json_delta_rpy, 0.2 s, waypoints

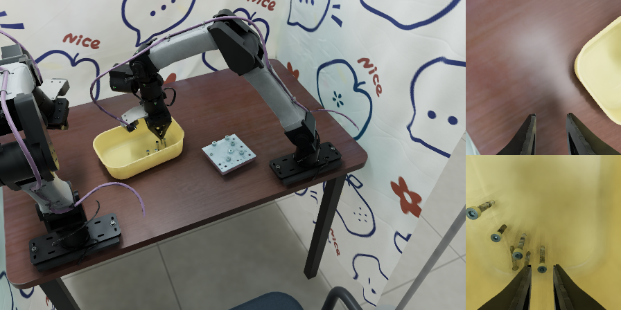R 249 31 51, -1 -2 -100, 100 -2 -1, 18. L 252 276 164, 37 -20 -91, -47 -88 0, 24. Camera -623 190 828, 64 -29 -71, -41 -91 0

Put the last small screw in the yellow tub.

{"right": {"position": {"x": -1.4, "y": -1.1, "z": 13.1}, "rotation": {"roll": 0.1, "pitch": -0.1, "yaw": -0.1}, "grip": 0.25}, "left": {"position": {"x": -0.1, "y": -0.3, "z": 0.0}}}
